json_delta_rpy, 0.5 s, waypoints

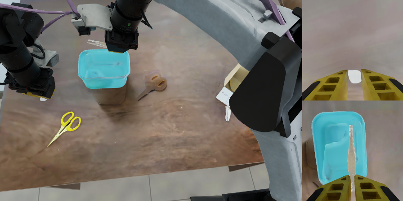R 403 23 124, 12 32 -94, 99 -6 11, 4. L 340 229 15, -10 2 -100, -26 -96 1, 16. Camera 62 -3 547, 40 -10 -91, -12 -99 6

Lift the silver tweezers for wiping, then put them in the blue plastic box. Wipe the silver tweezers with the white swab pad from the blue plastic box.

{"right": {"position": {"x": -8.8, "y": 1.4, "z": -13.6}, "rotation": {"roll": -1.5, "pitch": 2.8, "yaw": 0.4}, "grip": 0.00}, "left": {"position": {"x": 5.9, "y": 1.2, "z": 5.4}, "rotation": {"roll": -0.5, "pitch": -1.5, "yaw": 0.6}, "grip": 0.10}}
